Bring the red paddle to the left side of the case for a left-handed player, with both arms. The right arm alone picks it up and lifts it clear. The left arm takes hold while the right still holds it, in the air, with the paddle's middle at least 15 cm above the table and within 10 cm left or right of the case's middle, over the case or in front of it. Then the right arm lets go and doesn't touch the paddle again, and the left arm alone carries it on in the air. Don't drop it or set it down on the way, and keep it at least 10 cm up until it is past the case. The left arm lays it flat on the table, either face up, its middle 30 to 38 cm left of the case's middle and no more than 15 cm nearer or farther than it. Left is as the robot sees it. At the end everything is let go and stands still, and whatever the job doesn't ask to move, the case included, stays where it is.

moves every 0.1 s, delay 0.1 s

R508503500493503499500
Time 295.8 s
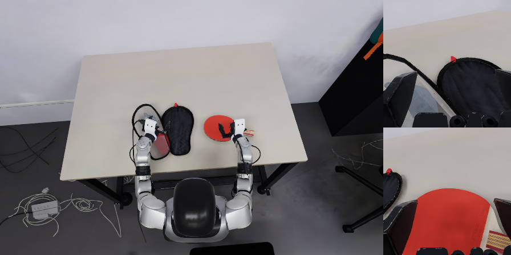C563 R539751387471531591595520523085e548737303 L459740388534521592594502465085e445739302

R517507501487505498500
R527512501479509497500
R534516500474511497500
R530517498475510497500
R524517496479508498500
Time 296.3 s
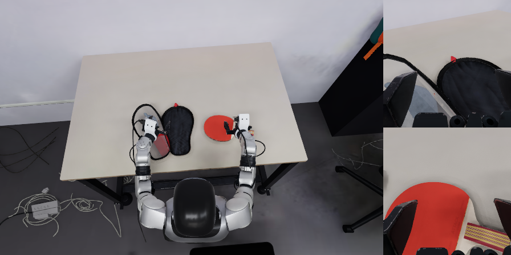C563 R549753388483555582598520507085e549731308 L459740388534521592594502465085e445739302

R513514496487505499500
R507509497493502499500
R503504498
R502500499
R501498500
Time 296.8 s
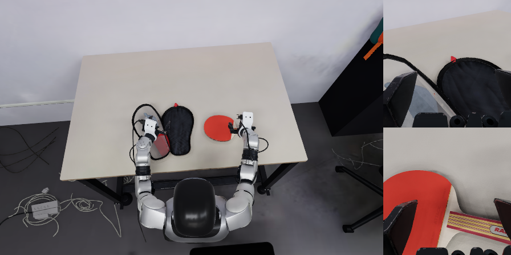C563 R552757387486564576598520501085e550725312 L459740388534521592594502465085e445739302

hold
R501498501
hold
hold
hold
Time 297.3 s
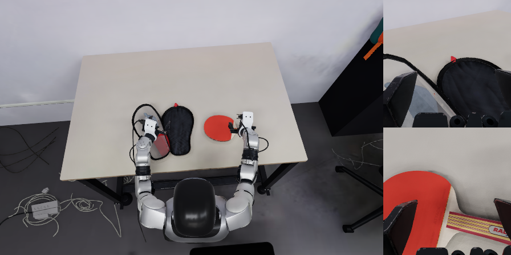C563 R552756387487564576598519501085e550725312 L459740388534521592594502465085e445739302

hold
R502507504500501500475
R503514508500501500475
R503519509500500500486
R501521507
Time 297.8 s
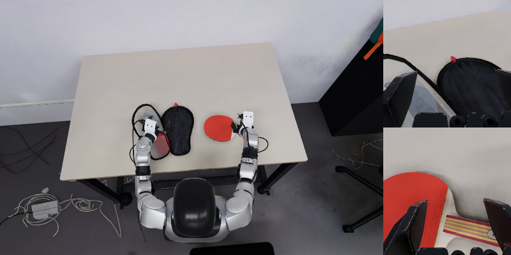C563 R553759389487564576598519500061e549724313 L459740388534521592594502465085e445739302

R500517502
R499513498
R496506493499498500500
R495503488498496501500
R491501481496493502500
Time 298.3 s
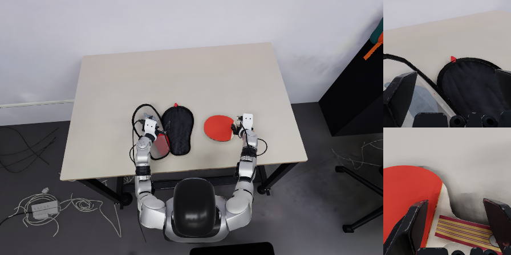C563 R554764388487565575598518502061e549723313 L459740388534521592594502465085e445739302

R488501476494490504500
R485502471492487504500
R483504468490485504500
R481505467489485504500
R480506467489485504500
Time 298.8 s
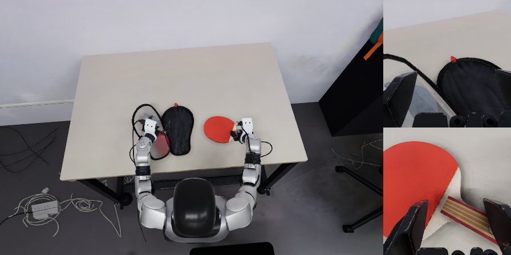C563 R550763377472571565596522517061e554728308 L459740388534521592594502465085e445739302

R480507470489487504500
R482508472490488504500
R486507479492492503500
R491504485495494502500
R494503492497497502500
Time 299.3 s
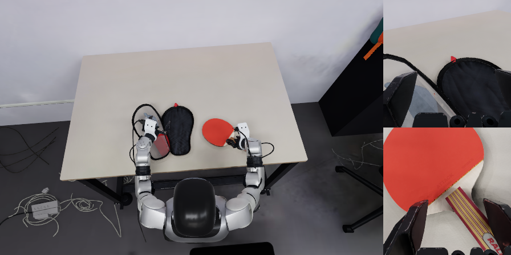C563 R544764368461576552592527529061e557729305 L459740388534521592594502465085e445739302

R497503495498499502500
R498503497
R498503497
R498503497
R498503497
R499502498
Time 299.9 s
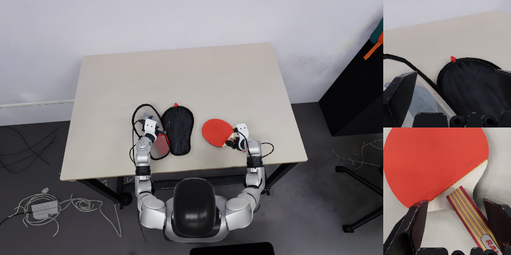C563 R543765367460577550591528530061e557729305 L459740388534521592594502465085e445739302

hold
hold
hold
hold
R500499500499494496500
R501498499498488492500
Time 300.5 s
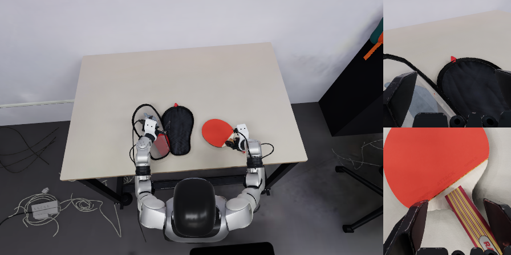C563 R543765366459577549591529531061e557727306 L459740388534521592594502465085e445739302

R503499499497480485500
R506501498497476481500
R508504497496474478500
R509506496496473478500
R511508497496474479500
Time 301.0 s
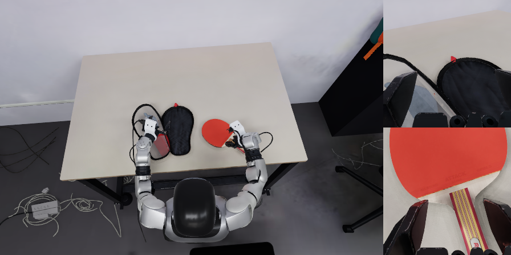C563 R542764366462587531579513560061e557721310 L459740388534521592594502465085e445739302

R513510497497476479500
R513512498498484485500
R510513499499490490500
R508508501500496495500
R506503502501499497500
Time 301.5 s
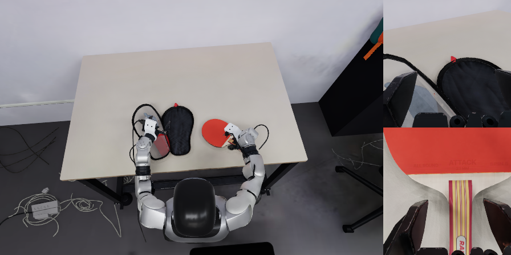C563 R545769364472594520564503577061e555718313 L459740388534521592594502465085e445739302

R505500502
R504499502
R504499502
R504499502
R504499501
R502499501
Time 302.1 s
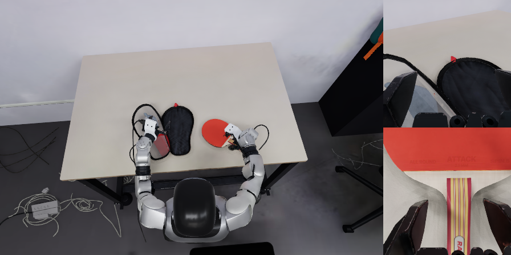C563 R546769365473594520564502577061e555718313 L459740388534521592594502465085e445739302

hold
hold
hold
hold
R500500500500500500460
R500500500500500500460
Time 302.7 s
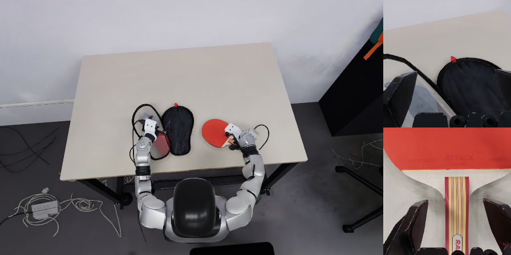C563 R546769365473594520564502577047e555718313 L459740388534521592594502465085e445739302

R500500500500500500460
R500500500500500500472
R500500500500500500473
R500500500500500500473
hold
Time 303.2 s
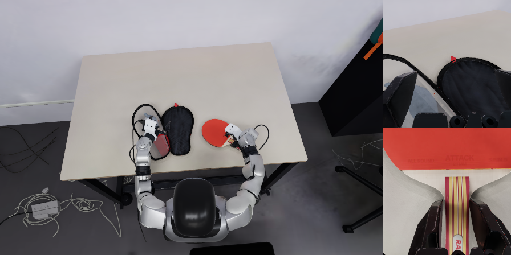C563 R546769365473594520564501577029e555717313 L459740388534521592594502465085e445739301

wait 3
R499490500 L501498493500501499500
R498481500500500501490 L501496487501502498500
R488465500498500510490 L501490473502503494500
R478455499497500518490 L502485463503505491500
R467452498495501527490 L503481455504506486500
R459455496494502531490 L504479453504507483500
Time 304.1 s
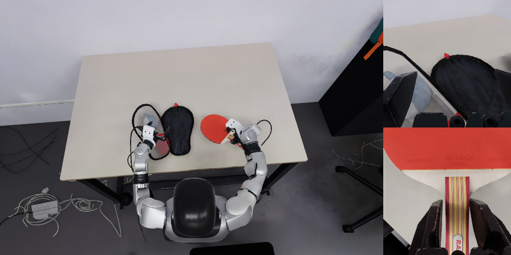C563 R542755365461590518564512576029e556713314 L459738376539516590592495461085e444743292

R450458495494502533490 L503481454503507479500
R445461495494502533490 L504483456502508477500
R440463495494502533490 L503487460501508474500
R438464495494502534490 L502490463500508473500
R438467495495502534490 L501494469499509472500
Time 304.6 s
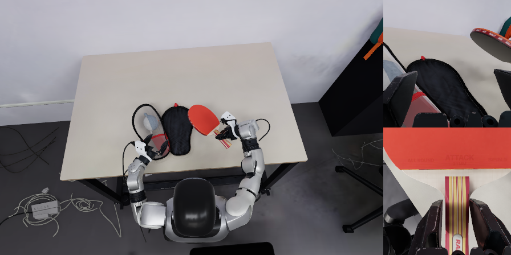C563 R519740363426566514554546570029e552712316 L460733357551498586581465452085e445748279

R439469494495502534490e487513502 L501496472498509472500
R440471495495502534490e484517501 L501499477497509472500
R439471494495501535490 L500502479495510471500
R439473494495501536490 L500504483495511472500
R443473496496502535490 L500505484494511472500
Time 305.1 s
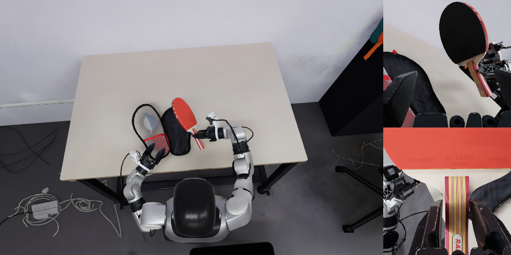C563 R492733361405527513529573562029e543720316 L460732348557479580553435445085e448750273

R446474498497503536490 L500507487494511474500
R448475499497504536490 L499507489494511475500
R456480500496504534490 L499506493496508481500
R462483501496504532490 L499504495497506486500
R474487502498503525490 L500502496498504492500
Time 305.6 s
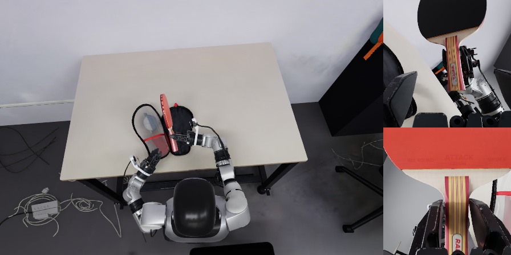C563 R468728359403482516494583555029e529729313 L460734345558467574524420445085e449750272

R482490501499503519490 L500502496499502495500
R493491501501502511490 L500501497
R497492500501501507490 L499501498
R499492499501500504490 L499502498
R499491499502499504490 L500501498
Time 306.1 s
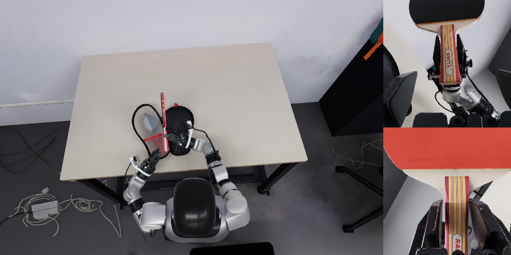C563 R464727360407470520484583553029e523729312 L460734345558465573521419445085e449750272

R498491498502499504490 L500501498
R498492498502499504490
R499494499
R499495499
R499498499
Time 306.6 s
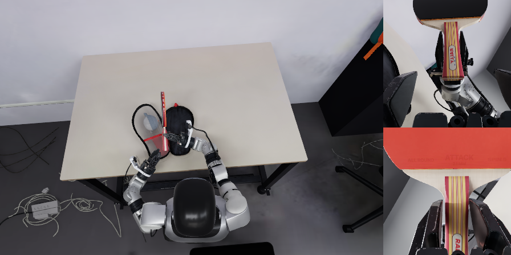C563 R464725360408466519481582555029e523728313 L460734344558465573520419445085e449750272

hold
hold
hold
hold
hold
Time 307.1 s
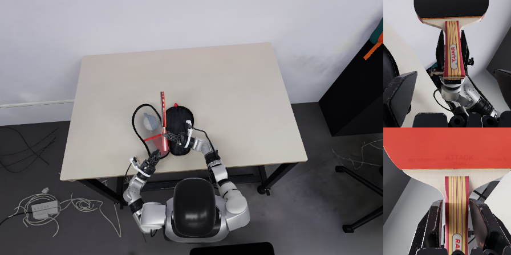C563 R464725359408466519481581555029e523728313 L460734344558465573520419445085e449750273

L505495508499502501470
L510491515499504501470
L516489522499504501483
L518489524499503500500
L515492520
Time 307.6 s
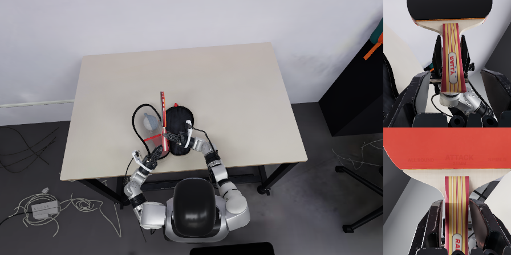C563 R464725359408466519481581555029e523728313 L465730351561465571518419444056e449750278

L512495514
L507499507
L504499504
L502499502
L502499502
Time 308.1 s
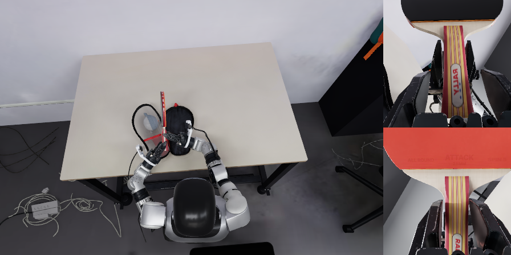C563 R464725359408466519481581555029e523728313 L467729354561465571517418445056e451750282

L502499501
L502499501
L502499501
hold
hold
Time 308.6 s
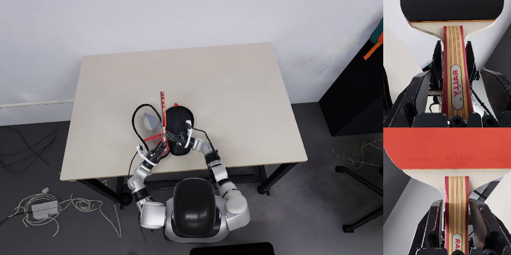C563 R464725359408466519481581555029e523728313 L468729354561465571517418445056e451750282

hold
hold
L500500500500500500460
L500500500500500500460
L500500500500500500460
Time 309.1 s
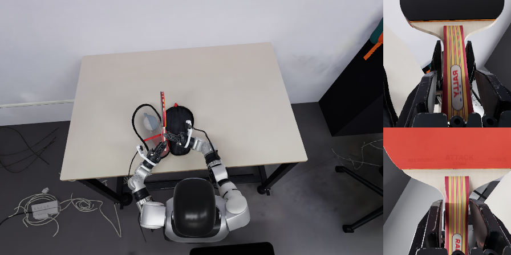C563 R464725359408465518480581555029e523728313 L468729354561466571518418445029e451750282

L500500499500500500472
L500500499500500500472
L500499499500500500472
hold
hold
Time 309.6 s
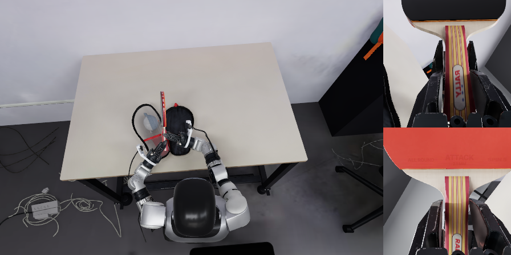C563 R464725359408465518480581555029e523728313 L468729354561466571518418445029e451750282

hold
hold
R500500500500501499540
R500500501500501499540
R501499499500500500535
R501502499498499500515 L499498501
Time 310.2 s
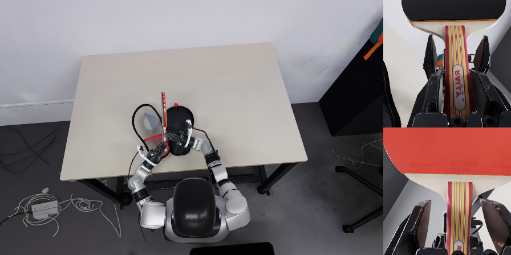C563 R463724359408466519482581556067e523728312 L468730354562467571518417446029e451750282

L499498501
hold
hold
hold
R507503499
R513505498
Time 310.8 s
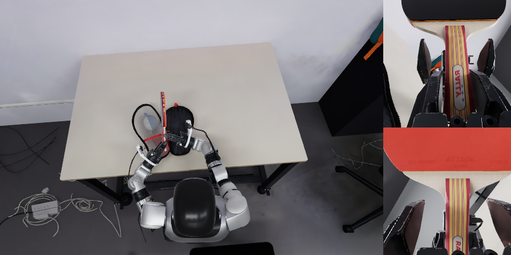C563 R464725359408466519481582554069e524730312 L468729354561466571518418446029e451750282

R523508495 L490500499498498500490
R530509492 L480499498496496499490
R532511490 L459499496492491498490
R530509490 L443500494489487497490
R522506492 L432501495487483496490
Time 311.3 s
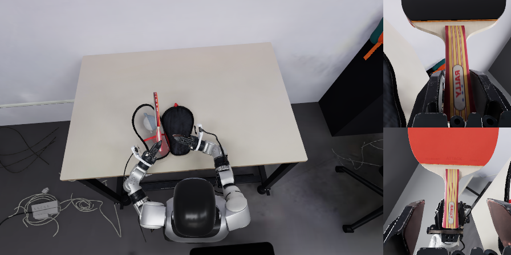C563 R478731357408466520482582554069e531735309 L456729353554471579521414454029e447748281

R516505494 L428502496485482494490
R507502496 L426499498485481494490
R503501497 L425496499485481493490
R500500498 L425492501486480493490
L426489503487480492490
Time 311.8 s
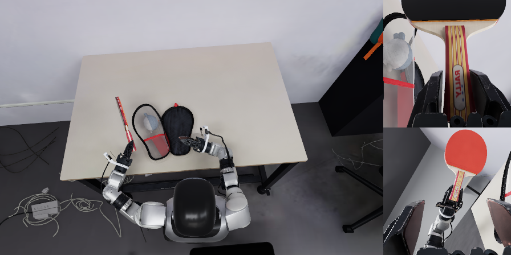C563 R482731356408466519481582554069e534736307 L425728354528488595524405481029e437743281

L428492507486479492490
L429495510485478492490
L437516512484479494490e485478517
L443535512484481495490e487479514
L456558512480484502490
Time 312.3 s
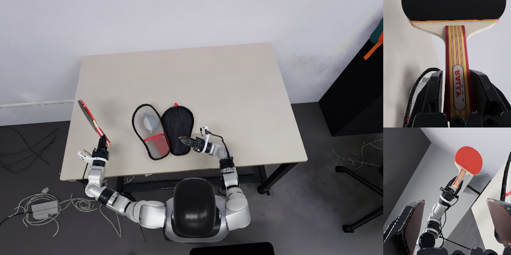C563 R482732356408466519481582555069e534736307 L397730360498506600516401507029e428734287

L466567511478487507490
L483559513476492514490
L492547513474495519490
L500529511473498524490
L503519509472499525490
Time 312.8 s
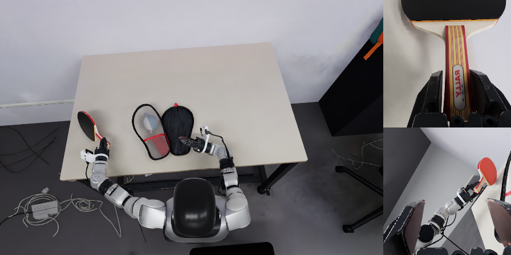C563 R482732356408466519481582554069e534736307 L391752367483536592530413540029e428730294

L503517506471499526490
L502518504471499526490
L500519502471499526490
L499521500471499526490
L497522498471499526490
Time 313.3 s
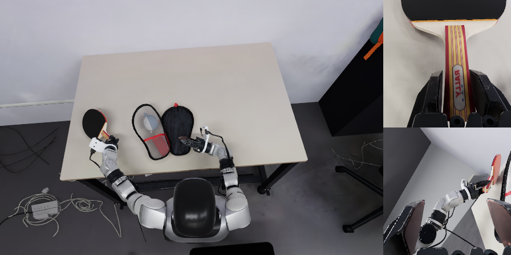C563 R482732356408466519481582554069e534736307 L395759371468559574556449566029e432730300

L496522497471499525490
L494520494474499523490
L492519492476499521490
L492513491482499516490
L492509492486498512490
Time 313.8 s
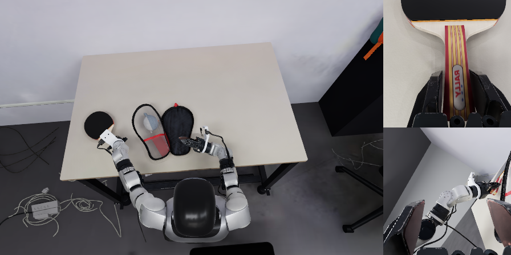C563 R482732356408466519481582554069e534736307 L396766372451568554567489574029e436726307

L492505492491498508490
L493502493494498506490
L494501493496499504490
L494500495497499503490
L495500495497499503490
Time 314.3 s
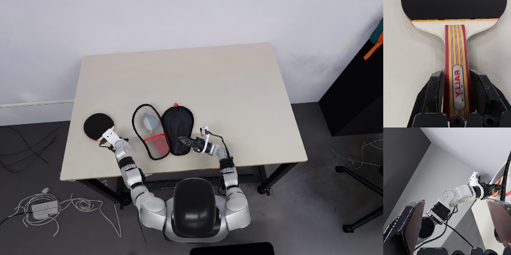C563 R482732356408466519481582554069e534736307 L396768371447568550567496575029e438725309

L495500495497499503490
L495499496497499503490
L496499498
L497499499
L498499499
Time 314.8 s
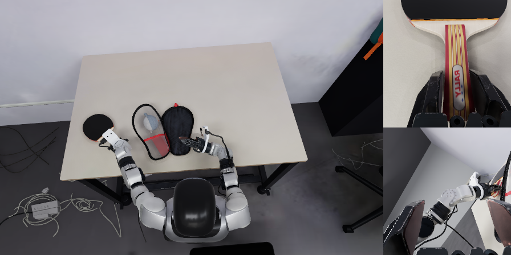C563 R482732356408466519481582554069e534736307 L395768370445569548566500575029e438725309

hold
hold
hold
hold
L500499500501500500534
L500499500501500500534
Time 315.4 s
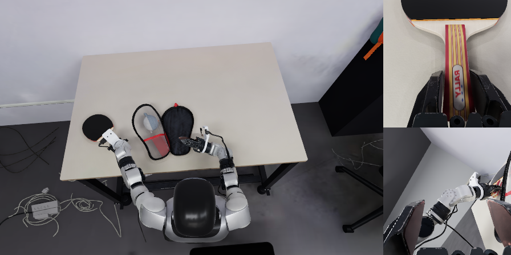C563 R482732356408466519481582554069e534736307 L394768370445568548566501575034e438725309

L500499501501500499527
L501502500500500499508
L502503500
hold
L502500501
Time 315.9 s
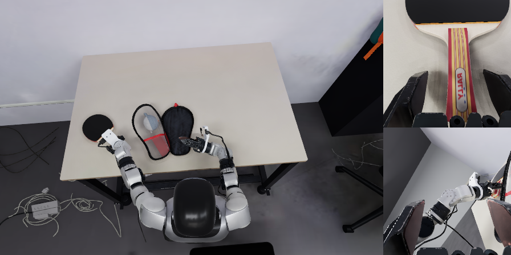C563 R482732356408466519481582554069e534736307 L394767370444568548565501576061e437725309

L504496499
L505492497
L509482494
L512475493
L513471493
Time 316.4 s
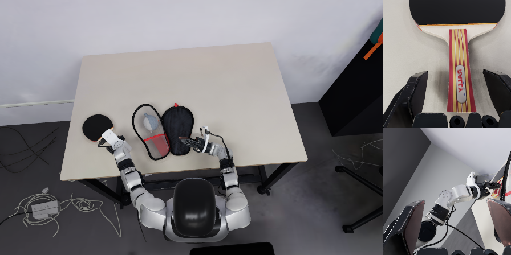C563 R482732356408466519481582554069e534736307 L396763368444568547565502576061e437728306

L512471494
L509479494
L507486495
L504494496
L502498498
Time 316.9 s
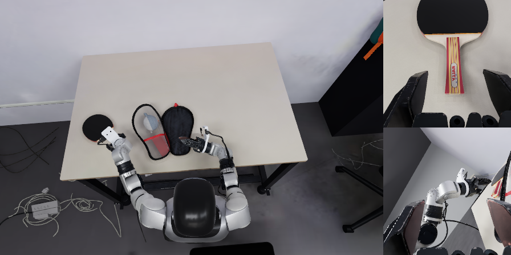C563 R482732356408466519481582554069e534736307 L399753366444567549566501575061e437730304

hold
L500502499
hold
hold
hold
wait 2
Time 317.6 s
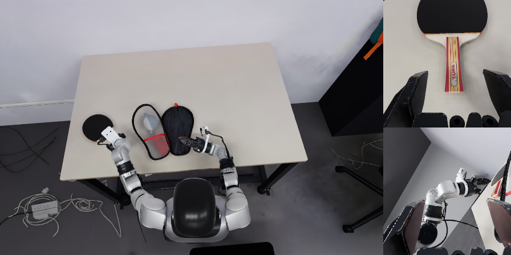C563 R482732356408466519481582554069e534736307 L399753366444568548566500575061e437730304

hold
hold
hold
hold
hold
